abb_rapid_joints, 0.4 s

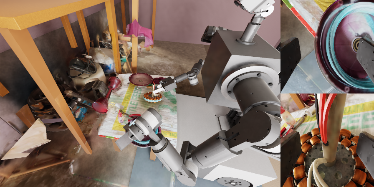R joints 97 -71 17 107 -48 -53 -88, 365 -125 89, 83 39 -40, 25 -90 -36, 60. L joints -108 -87 105 -118 -30 111 5, 427 288 109, 24 -42 -87, -61 -76 20, 61. Camera 292 624 744, 18 -71 -68, -97 -24 0
T_ROB_R: MoveAbsJ [96.5,-71.4,16.5,106.9,-47.6,-53.5,-87.6], vmax, fine, tool0;
T_ROB_R: g_MoveTo 59.8;
T_ROB_L: MoveAbsJ [-108.4,-87.2,104.6,-117.6,-29.7,110.6,4.9], vmax, fine, tool0;
T_ROB_L: g_MoveTo 61.1;

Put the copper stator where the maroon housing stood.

T_ROB_R: MoveAbsJ [94.2,-69.5,16.0,112.5,-47.8,-56.0,-90.1], vmax, fine, tool0;
T_ROB_R: g_MoveTo 60.1;
T_ROB_L: g_MoveTo 60.4;
